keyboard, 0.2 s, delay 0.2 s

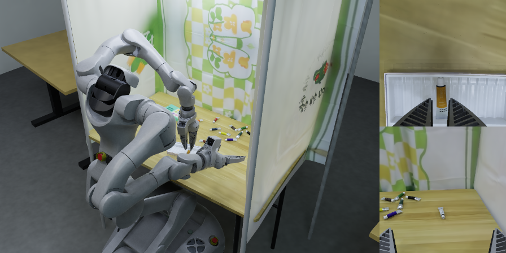R 182 1068 1362, 61 37 70, 76 0 -65, 119. L -6 1195 1563, 2 100 5, -95 1 32, 20. Camera 1235, 0 56 83, 100 0 0

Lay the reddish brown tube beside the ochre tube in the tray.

R> x1 L> d16 r3 w18 k1 q15 z7
